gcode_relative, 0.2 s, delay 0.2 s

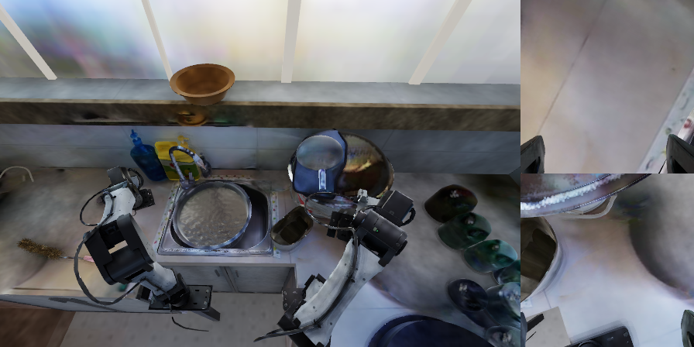R 137 -310 302, 45 -15 -88, -31 -95 1, 98. L 310 449 121, 34 32 -89, 48 -87 -14, 78. Camera -122 -49 887, 62 1 -79, 2 -100 0

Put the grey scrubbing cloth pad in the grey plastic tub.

T2 G91 G1 X6.9 Y23.7 Z-4.2 A-0.3 B-0.7 C2.8 S78.9
